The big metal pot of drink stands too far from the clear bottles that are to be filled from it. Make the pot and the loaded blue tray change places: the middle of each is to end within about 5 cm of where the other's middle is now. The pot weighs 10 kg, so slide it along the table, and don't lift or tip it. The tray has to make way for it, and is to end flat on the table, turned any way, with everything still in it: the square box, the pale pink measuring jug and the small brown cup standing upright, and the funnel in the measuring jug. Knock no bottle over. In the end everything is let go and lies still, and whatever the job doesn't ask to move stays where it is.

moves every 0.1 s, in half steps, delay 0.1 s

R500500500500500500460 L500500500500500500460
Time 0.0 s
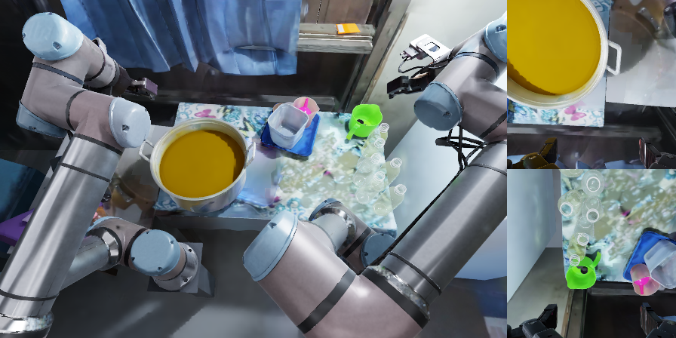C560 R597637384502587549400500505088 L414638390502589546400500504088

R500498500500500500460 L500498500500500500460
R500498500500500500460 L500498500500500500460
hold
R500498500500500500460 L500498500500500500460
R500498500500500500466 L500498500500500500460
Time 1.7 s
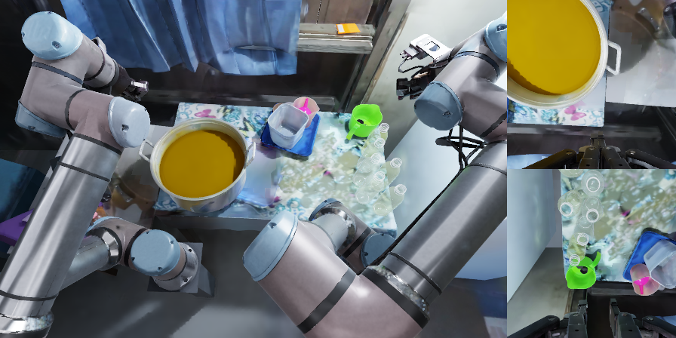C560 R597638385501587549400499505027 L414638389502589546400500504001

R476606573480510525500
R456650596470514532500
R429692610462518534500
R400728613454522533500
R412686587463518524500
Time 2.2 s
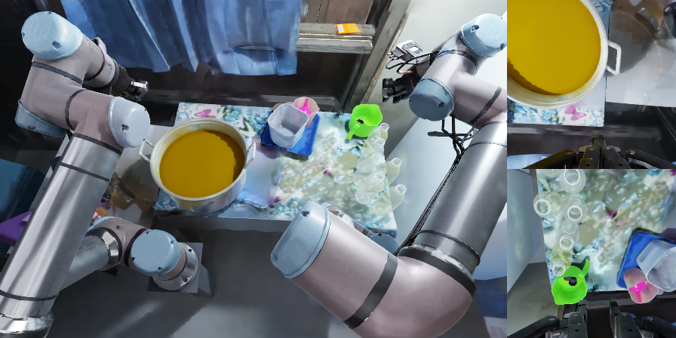C560 R590660399490593535402484514027 L414638389502589546400500504001

R390702575460518520500
R372712560459520515500
R396668541466516510500
R381680531464516506500
R382674517465514504500
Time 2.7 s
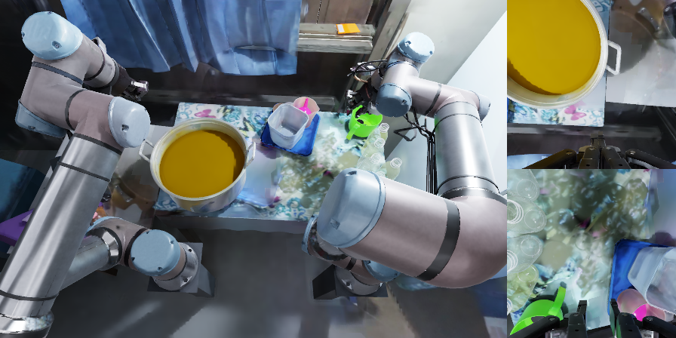C560 R575686408485597519405480526027 L414638389502589546400500504001

R383666507467514501500
R403636500474512500500
R432594497482508499500
R460558495490504498500
R478532496
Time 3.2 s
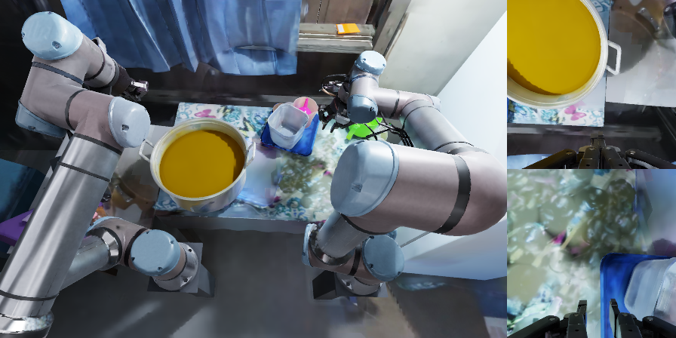C560 R561706409485599506407484534026 L414638389502589546400500504001

R490516496
R494508497
R498504498
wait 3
R497522504
R491568515
R482628521
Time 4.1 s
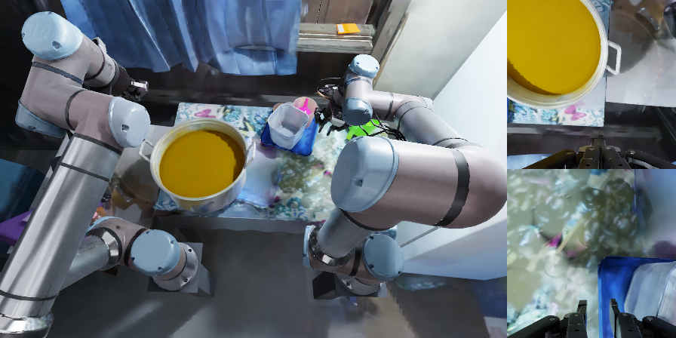C560 R560709409486599506407485534026 L414638389502589546400500504001

R472680524
R467700515
R468678507500498500500
R478626500
R484578497
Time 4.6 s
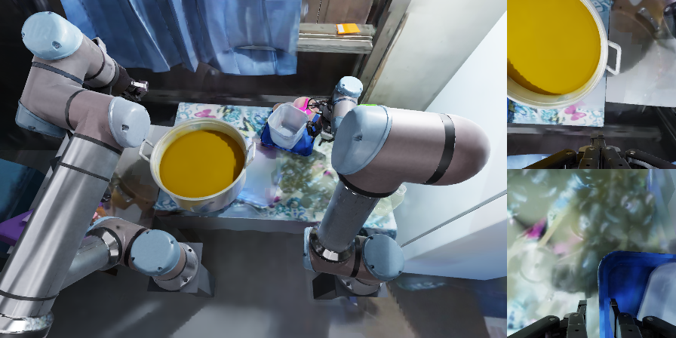C560 R556736412486599506407485533026 L414638389502589546400500504001

R492542497
R496520497
R498510500
R498504500
hold
